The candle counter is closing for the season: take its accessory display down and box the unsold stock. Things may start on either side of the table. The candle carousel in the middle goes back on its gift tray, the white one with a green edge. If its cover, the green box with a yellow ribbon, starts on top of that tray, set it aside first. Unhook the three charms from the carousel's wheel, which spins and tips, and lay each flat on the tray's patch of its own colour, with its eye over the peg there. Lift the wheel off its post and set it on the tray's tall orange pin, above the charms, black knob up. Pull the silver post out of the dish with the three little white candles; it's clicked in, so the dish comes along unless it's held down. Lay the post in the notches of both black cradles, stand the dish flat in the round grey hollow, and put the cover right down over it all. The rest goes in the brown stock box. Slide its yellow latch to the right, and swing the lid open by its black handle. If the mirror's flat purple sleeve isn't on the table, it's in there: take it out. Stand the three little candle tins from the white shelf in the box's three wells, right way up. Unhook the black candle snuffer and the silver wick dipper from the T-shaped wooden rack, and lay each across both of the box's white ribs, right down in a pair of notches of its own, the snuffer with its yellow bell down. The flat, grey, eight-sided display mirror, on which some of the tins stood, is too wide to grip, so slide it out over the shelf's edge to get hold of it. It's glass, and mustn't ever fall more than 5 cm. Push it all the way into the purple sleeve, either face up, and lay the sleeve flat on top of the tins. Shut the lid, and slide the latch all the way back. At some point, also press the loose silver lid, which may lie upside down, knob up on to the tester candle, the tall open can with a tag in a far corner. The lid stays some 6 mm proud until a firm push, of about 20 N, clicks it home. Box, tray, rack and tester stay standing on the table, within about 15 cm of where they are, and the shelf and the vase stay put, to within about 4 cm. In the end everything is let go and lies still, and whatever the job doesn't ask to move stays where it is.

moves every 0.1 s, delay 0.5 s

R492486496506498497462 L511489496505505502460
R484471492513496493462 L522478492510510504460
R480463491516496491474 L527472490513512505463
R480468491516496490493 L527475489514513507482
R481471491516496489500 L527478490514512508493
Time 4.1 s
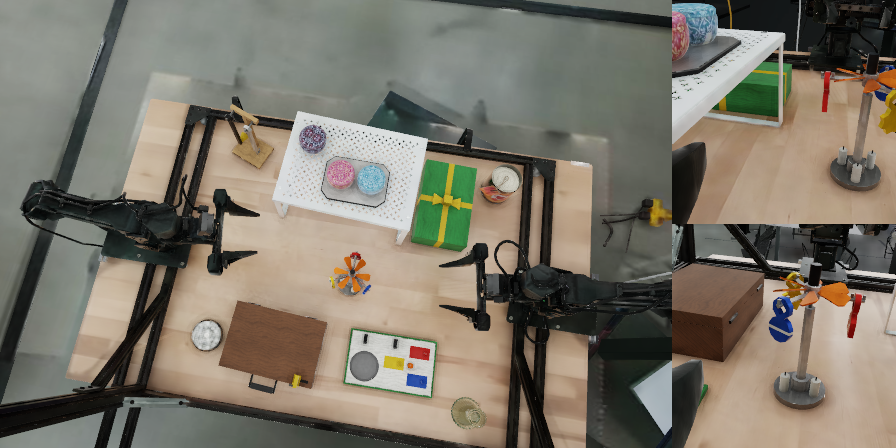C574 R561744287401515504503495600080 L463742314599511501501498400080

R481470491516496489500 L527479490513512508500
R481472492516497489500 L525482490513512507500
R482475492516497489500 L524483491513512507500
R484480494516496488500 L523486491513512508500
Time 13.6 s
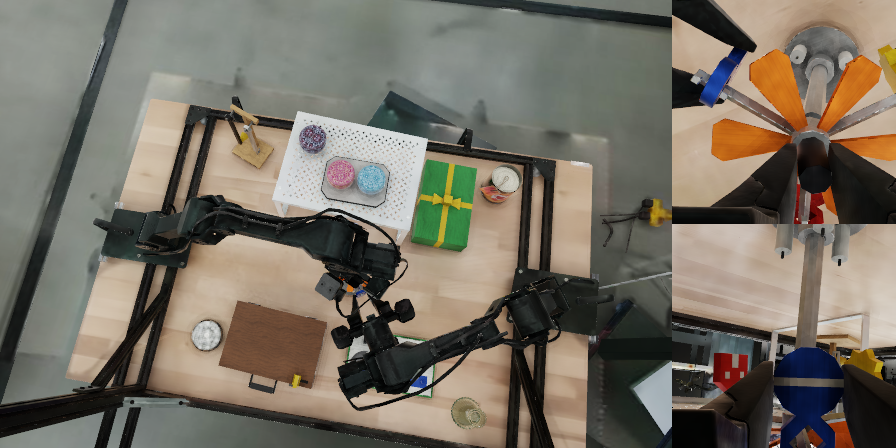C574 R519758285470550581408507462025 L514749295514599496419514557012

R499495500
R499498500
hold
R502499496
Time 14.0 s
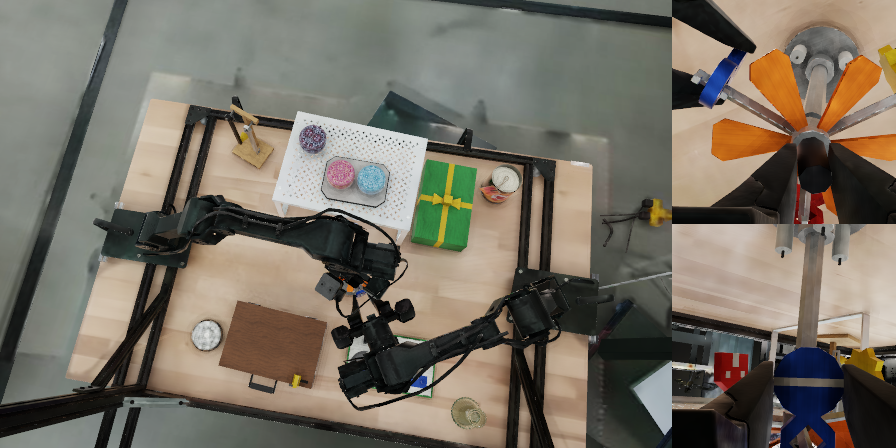C574 R519757285469549581408506462025 L514749295514599496419514557012

R503500493
R503499492
R502500495
R501500497
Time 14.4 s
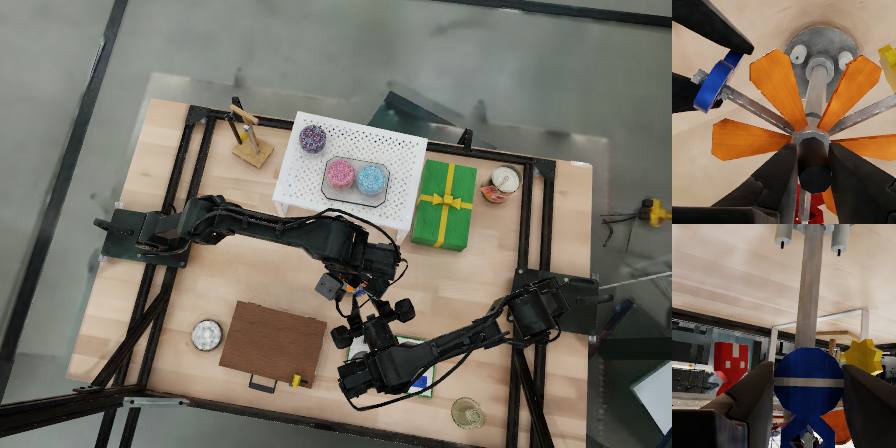C574 R519756285470549581408506462025 L514749295514599496419514557012

R501500496
R502500495
R502500495
R501500495
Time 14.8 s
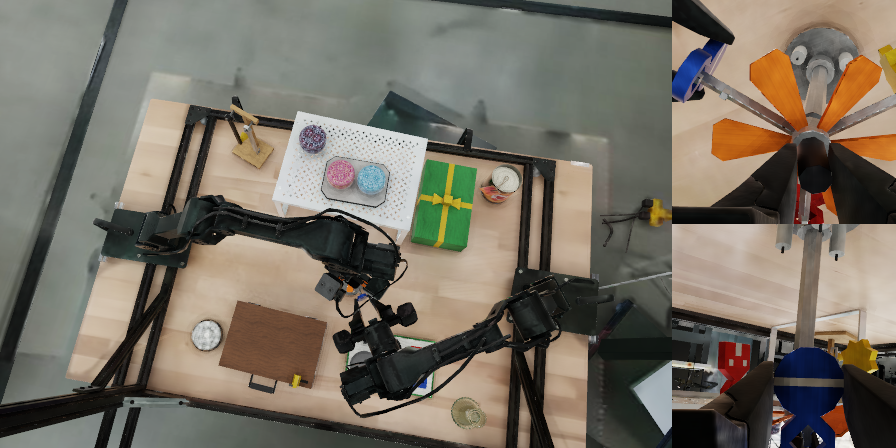C574 R520756282469549581408506461025 L514749295514599496419514557012

R501500497
hold
hold
hold
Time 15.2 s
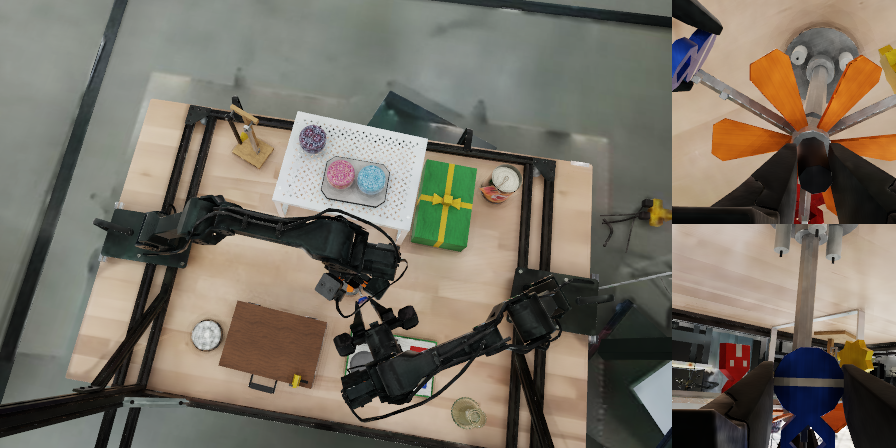C574 R520756281469549581408506462025 L514749295514599496419514557012

hold
hold
hold
hold
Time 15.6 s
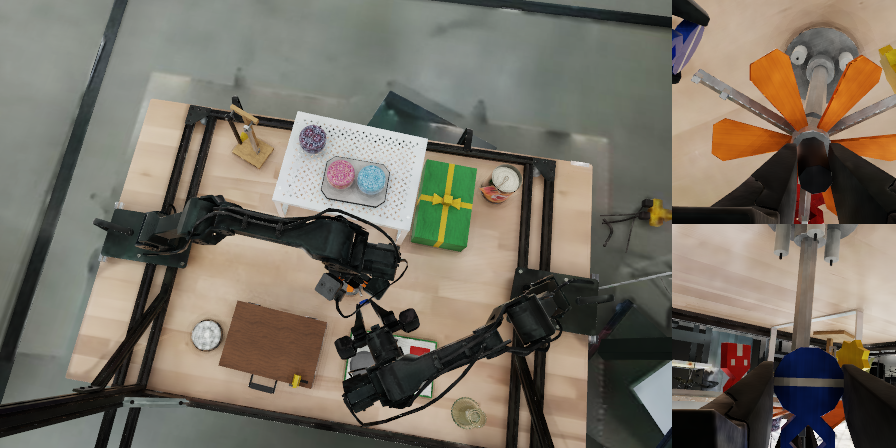C574 R521756279469549581408506461025 L514749295514599496419514557012

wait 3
R504501495495506503490 L500500499497485500490
R508502490490511507490 L500501500495470501490
R510502487488514510490 L500500500494462501490
R509503487488514510490 L500500501494463501490
R509503488488514509490 L500501501493463502490
R509503487488513509490 L500500500494463502490
R508503487488513510490 L501500500494463501490
R509503487488514510490 L500499499494462501490
R509503487487514510490 L500501500494462502490
